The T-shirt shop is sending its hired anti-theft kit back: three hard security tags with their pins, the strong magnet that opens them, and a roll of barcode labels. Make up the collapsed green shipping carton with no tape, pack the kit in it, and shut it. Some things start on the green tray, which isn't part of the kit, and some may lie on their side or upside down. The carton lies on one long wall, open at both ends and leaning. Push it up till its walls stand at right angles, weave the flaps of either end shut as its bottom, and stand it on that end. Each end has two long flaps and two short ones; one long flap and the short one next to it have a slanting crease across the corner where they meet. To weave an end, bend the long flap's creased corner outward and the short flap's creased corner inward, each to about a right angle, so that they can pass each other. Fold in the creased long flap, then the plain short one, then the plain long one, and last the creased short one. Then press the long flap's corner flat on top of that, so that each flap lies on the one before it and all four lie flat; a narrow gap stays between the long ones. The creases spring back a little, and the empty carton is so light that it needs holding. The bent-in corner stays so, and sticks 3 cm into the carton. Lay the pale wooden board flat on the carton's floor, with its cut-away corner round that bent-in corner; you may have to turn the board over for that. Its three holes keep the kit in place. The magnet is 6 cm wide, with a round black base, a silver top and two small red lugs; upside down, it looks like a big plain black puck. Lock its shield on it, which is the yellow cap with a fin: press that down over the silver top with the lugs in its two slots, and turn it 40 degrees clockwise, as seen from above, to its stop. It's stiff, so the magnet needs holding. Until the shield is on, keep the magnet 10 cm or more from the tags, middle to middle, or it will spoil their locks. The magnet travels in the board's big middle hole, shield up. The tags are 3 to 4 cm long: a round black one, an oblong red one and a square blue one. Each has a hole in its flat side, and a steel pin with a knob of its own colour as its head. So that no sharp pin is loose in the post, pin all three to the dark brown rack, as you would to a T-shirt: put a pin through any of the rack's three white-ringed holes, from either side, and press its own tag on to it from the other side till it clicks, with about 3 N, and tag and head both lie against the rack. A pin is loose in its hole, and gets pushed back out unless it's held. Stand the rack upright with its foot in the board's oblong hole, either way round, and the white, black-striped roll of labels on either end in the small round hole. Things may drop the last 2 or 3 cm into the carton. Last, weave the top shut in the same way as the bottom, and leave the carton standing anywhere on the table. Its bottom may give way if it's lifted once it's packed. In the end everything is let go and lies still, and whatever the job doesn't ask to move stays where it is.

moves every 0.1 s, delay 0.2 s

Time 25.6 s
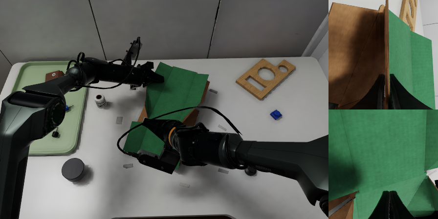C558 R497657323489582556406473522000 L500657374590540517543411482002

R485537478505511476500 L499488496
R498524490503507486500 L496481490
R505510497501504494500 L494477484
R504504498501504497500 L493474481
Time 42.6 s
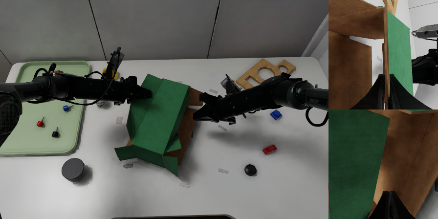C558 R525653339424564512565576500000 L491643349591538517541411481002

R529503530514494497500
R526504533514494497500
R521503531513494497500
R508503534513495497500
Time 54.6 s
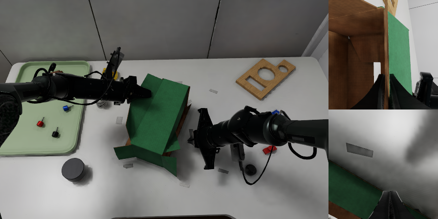C558 R520666319462587530520540411000 L491643350591538517541411481002

R493498471534456477500
R491497471534455479500
R489495470533454482500
R488494468533454484500
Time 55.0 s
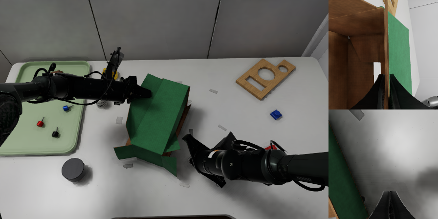C558 R520667307465584542569553451000 L491643349591538517541411481002

R485494467533453487500
R482494467532452489500
R464492477530457495500
R447493485527461499500
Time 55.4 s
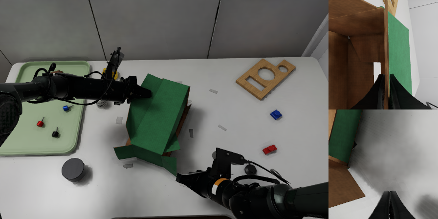C558 R517667295454575547588546512000 L491643349591538517541411481002

R453499498519475502500
R464503506511487503500
R476505510505495503500
R482506511503498502500
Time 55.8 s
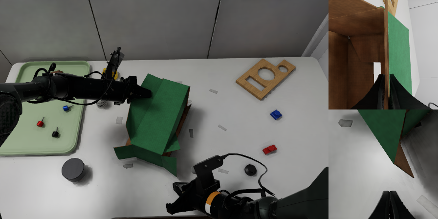C558 R505667291440567544578538549000 L491643349591538517541411481002

R497502519503500502500
R510498526502500503500
R514496534502500503500
R513497537502500503500
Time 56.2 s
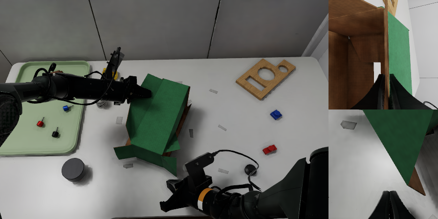C558 R504669296440566544578537551000 L491643349591538517541411481002

R502496538502499503500
R491496541502500503500
R485497532
R484497523
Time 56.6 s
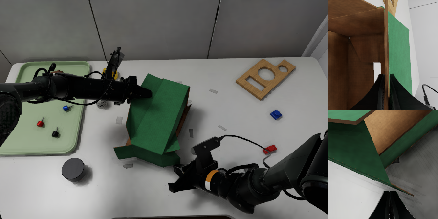C558 R507669308439566544577538551000 L491643349591538517541411481002

R487497515
R490495512501501503500
R500493506501501503500
R509490501502501503500
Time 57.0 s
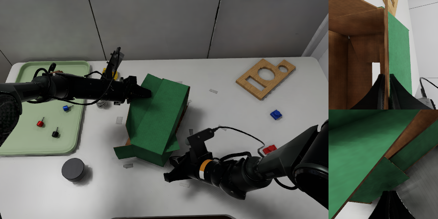C558 R505670311440567543577537551000 L491643350591538517541411481002

R507490501502501504500
R503493500502501503500
R498494502502500504500
R496494503502500504500
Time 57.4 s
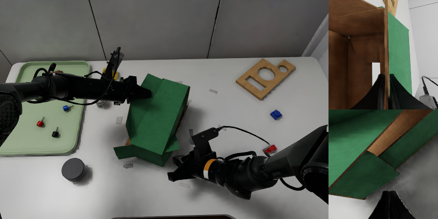C558 R508669311440567543578537551000 L491643350591538517541411481002

R496494503502500503500
R496494503501501503500
R497495503
R497496502
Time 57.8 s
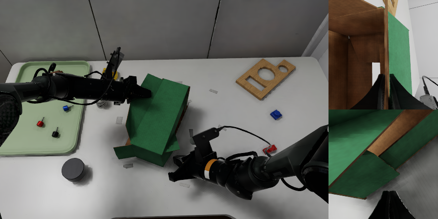C558 R508668311439566544577537551000 L491643350591538517541411481002

R497497502
R498498501
R499499501
R499499501
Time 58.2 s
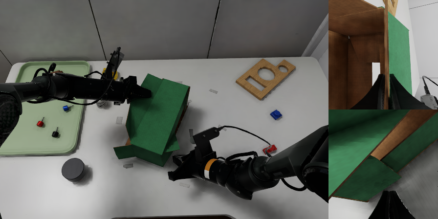C558 R507667311438565544577539551000 L491643349591538517541411481002

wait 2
R514484496502497503500
R528469491504493505500
R531454489505489507500
R525449487505486507500
R503450495505486507500
R486455501504487505500
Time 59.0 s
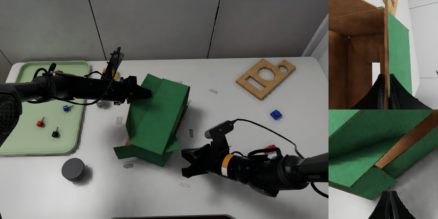C558 R514652311428554543568543560000 L491643349591538517541411481002

R480477507502492502500
R482495509500496500500
R487510507
R489516506498500497500
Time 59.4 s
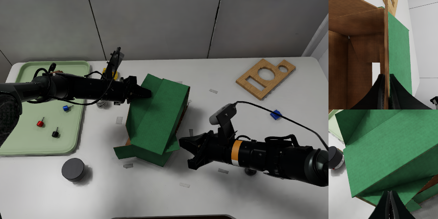C558 R508639313420547537558544569000 L491643349591538517541411481002

R492525499
R493534493
R497529492
R493527492
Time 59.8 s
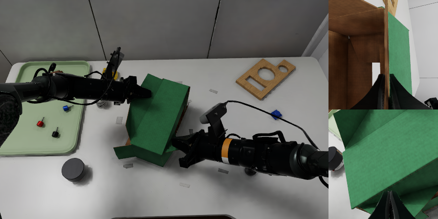C558 R505645313420549536558545568000 L491643349591538517541411481002

R490524493
R488525492
R492521492
R492517494
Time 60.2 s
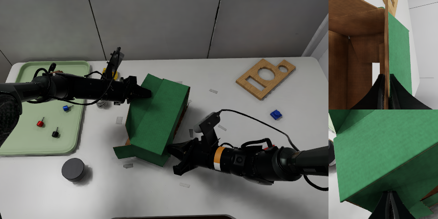C558 R502651312420548538559545567000 L491643350591538518542411481002

R492515495499498497500
R494515495499498496500
R496515495499498496500 L502500498
R497514495499498496500 L502500498
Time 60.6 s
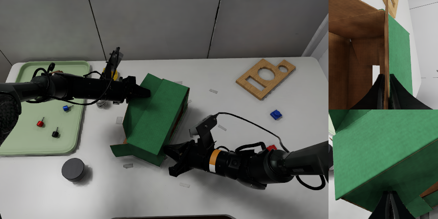C558 R500651312420546539559545567000 L490643350590539518542412479002

R498514494499497496500 L502500498
R498513494499497495500 L503500498
R499513494498497495500 L503500498
R502514493498497495500 L503500498
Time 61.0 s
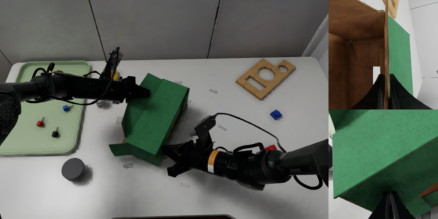C558 R499651312420545539559545567000 L490643350590539518542412479002

R504514491498497495500 L502500498
R507514490498497495500 L502500498
R509515488498498495500 L502500498
R511514487498498496500 L502500498
R511512489499498496500
R508508492500498497500
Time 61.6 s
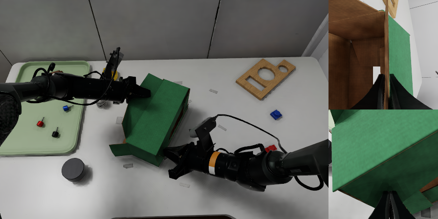C558 R501653310421548538559545567000 L491643350591539517542412479002

R505506495
R503505496
R503504496
R503504496
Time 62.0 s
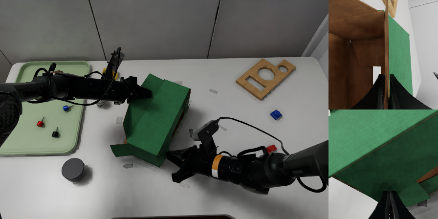C558 R502654309421549537559545567000 L491643349591539517542411479002

R503505496
R502504497
R501503498
R501502499
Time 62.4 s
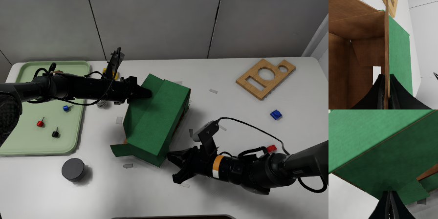C558 R503655308421549537559544568000 L491643349591539517542411480002

hold
hold
hold
R517492494512492493500
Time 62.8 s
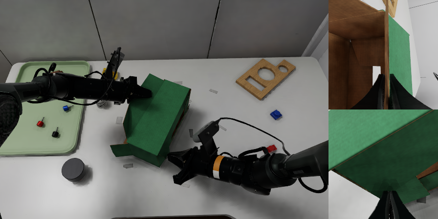C558 R503655308421549536559543569000 L491643349591539517542411480002

R533483488526484487500
R531473491540474480500
R519468497548469475500
R498465509552467473500
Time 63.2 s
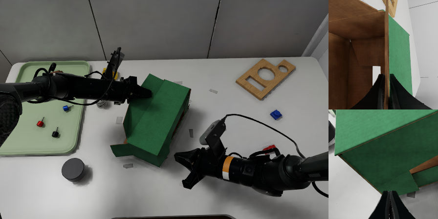C558 R510650306420548536551522583000 L491643349591539517542411480002

R484463519553467473500
R480477520537478482500
R481492516520489490500
R485503511507497496500
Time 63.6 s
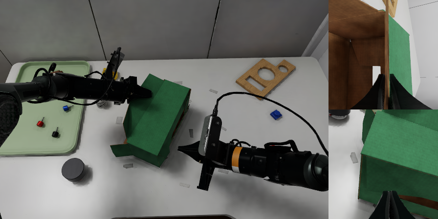C558 R507639309419549533515463592000 L491643349591539517542411480002

R487506511
R491517503
R495527494
R491534494
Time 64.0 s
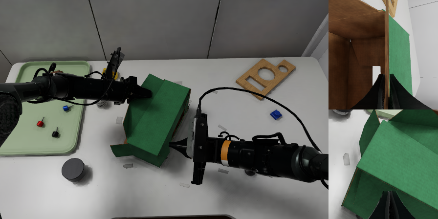C558 R503642310420550532509457590000 L491643349591539517542411480002

R484535499
R483522505
R485509508501502502500
R489499508501502502500
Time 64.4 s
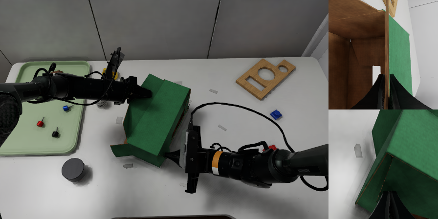C558 R500654308421552532509458590000 L491643349591539517542411480002

R492496506
R495495505
R495495505
R495495505
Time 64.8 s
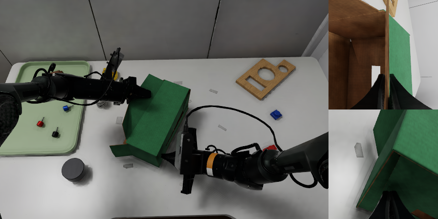C558 R498655308421552533510458590000 L491643349591539517542411480002

R495495505
R503496500
R511497494
R511497494
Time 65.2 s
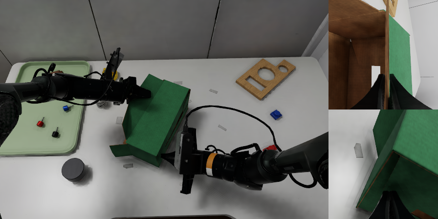C558 R498655308421551533510458590000 L491643349591538517541411480002

R509497495
R506499497
R505500497
R505500497
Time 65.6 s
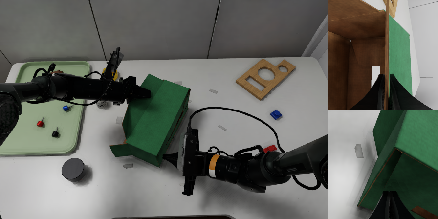C558 R499654308420550534511457590000 L491643349591538517541411481002

R505500497
R504500498
R503500498
hold
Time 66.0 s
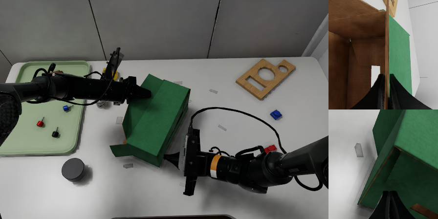C558 R500654307420550534511457590000 L491643349591538517541411481002

hold
hold
hold
R511493497 L502481500
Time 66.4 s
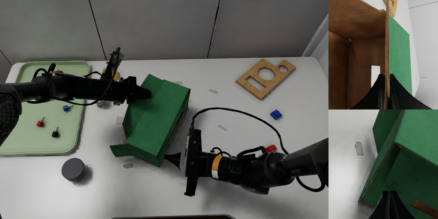C558 R501654307420550534512457590000 L491643349591538517541411481002

R523486494 L504462500
R533479501490515501500 L509459501513508505499
R538478508480530502500 L515459501528518509499
R541479518471542507500 L521459503541526512499
R542480523467548511500 L524461503545529513499
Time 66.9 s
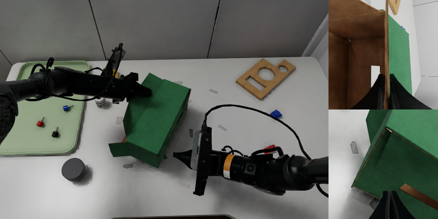C558 R509646308423550540522461590000 L492639349588545514547415476002

R539483523466549515500 L525463502546530514499
R536484524466549518500 L525465503547530514499
R533491522466549519500 L524473504548529514498
R532496521465548519500 L523480505548529514498
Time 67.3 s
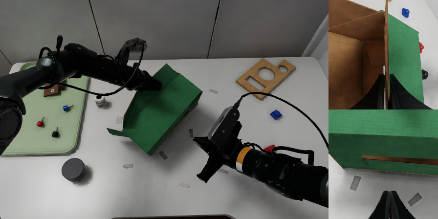C558 R523640316443559557569496572000 L500633350582557507545443431002

R531500520465549518500 L523488506547529514499
R530501518466549519500 L523493507547530515498
R529504517466549518500 L523497508546530515499
R529507515466548518500 L523500508545529516499
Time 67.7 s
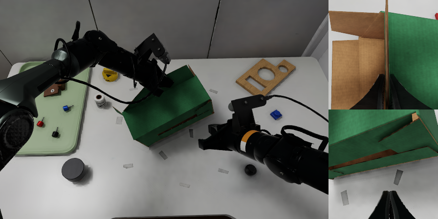C558 R533638323463572559593530522000 L508632351573567511524488404002

R528509513466549518500 L523500508545529516499
R526509512466549518500 L523500509546529516498
R525508512467549518500 L512503506535522511499
R524508511467549518500 L502504500521513506499
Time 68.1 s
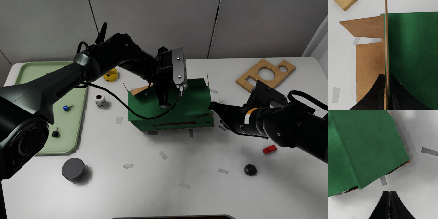C558 R542640329478585547580543459000 L516635351564574519492532405002

R514506505477533512500 L494507486509506502499
R505505500486517507500 L490514477505504502499
R500504497493506502500 L489519471504504502499
R498503498496502501500 L488524466501504502499
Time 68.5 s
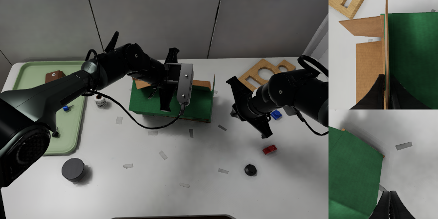C558 R549641332483593532549537421000 L517635350564572528484548414002

R498502498497501501500 L486531464498504504499
R498502498497501501500 L486538461495504505499
R498502498 L487544461493504507498
R499501499 L488549462491503508498
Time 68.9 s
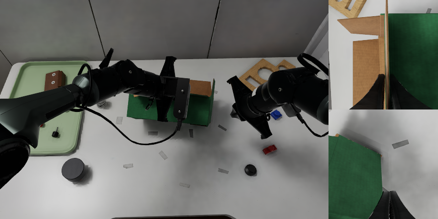C558 R548641331483594531548535420000 L515635344565568534485555418002

L488552465490503509499
L488556467489503510499
L488555469488503510499
L488555470487503509499
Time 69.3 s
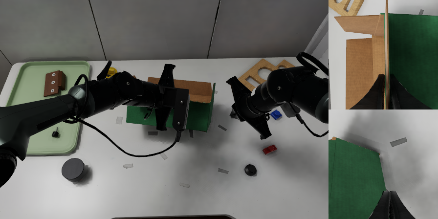C558 R548642331483594529548534419000 L514636340564568537485557419002

L489552471487503509499
L489550473487504508499
L489549474487504508499
L489549475487504508499
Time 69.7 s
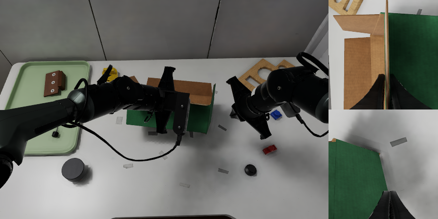C558 R548642331483594529548534419000 L514636338563568537486558420002

L489549474487504508499
L489548475487504508499
L489548475487504508499
L489548475487504508499
L489548475487504508499
L489548475487504508499
L489548475487504508499
L489548474487504508499
L489549475487504508499
L500500500500500500499
hold
L499512497497500502499
L498515495496501502499
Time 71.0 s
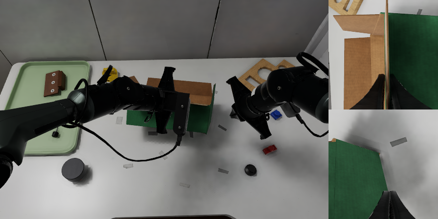C558 R548642331483594529548534419000 L514636338563567538486558420002

L498515495496501502499
L497515495497502502499
L497515495497502502499
R503508510494508512500 L500513506494500502499
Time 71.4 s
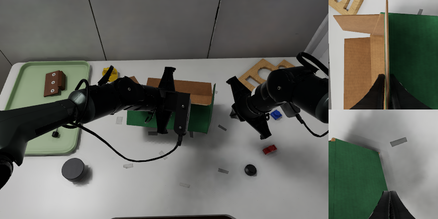C558 R548642331483594529548534419000 L515636339563567538486558420002

R507516521487515524500 L503512517490497503499
R508522528483519532500 L505510526487495502499
R507523529482520536500 L504511528485494503499
R506521529482520537500 L503512527485495503499
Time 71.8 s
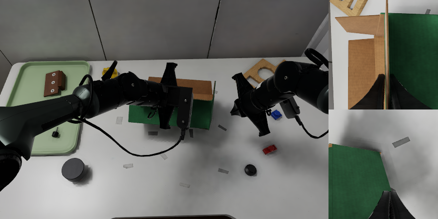C558 R550646337468592523527532409000 L517635345562568538489556418002

R506520530483521537500 L503512526484495503499
R506519530483521537500 L500515511486497503499
R506518531483521537500 L497519496488499503499
R503510520489514526500 L494522479489500503499
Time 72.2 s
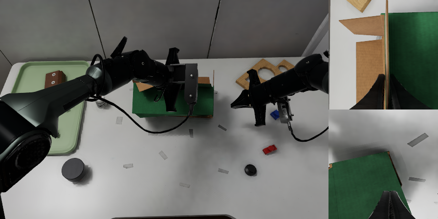C558 R553655347439578516492514401000 L518636354560573533495545411002

R499502509495506514500 L493524468487500503499
R497497502499501505500 L492529458484501503499
R496496500 L492533451482501503499
R497498499 L493540449481501504499
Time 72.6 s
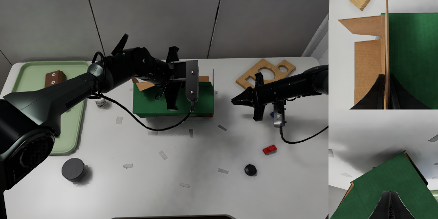C558 R554658352426565517477500403000 L518635352560573533495544410002

R497498499 L493547449481500504499
R497499499 L493553451482500505499
R498499499 L493559452482501505499
L492562457483501506499
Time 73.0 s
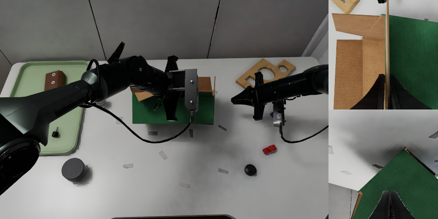C558 R554657352426565517478500403000 L518636343562573529496539408002

L490562463485500507499
L487555473489501507498
L489535487495501505498
L494516493498501502498
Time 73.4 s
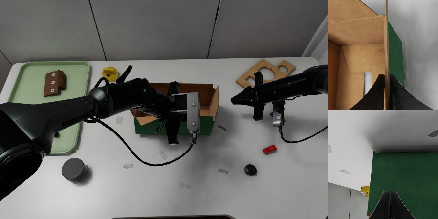C558 R553657352425565517478500402000 L518651331559579518495525403002

L494516492497501502499
L494516492496501502499
L494515493496501503499
L494516492496501503499
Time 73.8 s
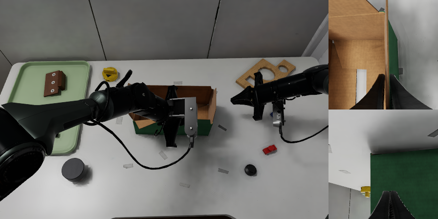C558 R553657352425565517478500402000 L518651331559578519495527404002

L494515492496501503499
L494516492496501503499
L494516492496501503499
L494516492496501503499
L494516492496501503499
L494515492496501503499
L494515492496501503499
L494516492496501503499
R478517506501499500500 L494516492495501503499
R456533511501497500500 L494515492496501503499
R457531511 L497516492496501503499
R470520509 L500515492496501503499
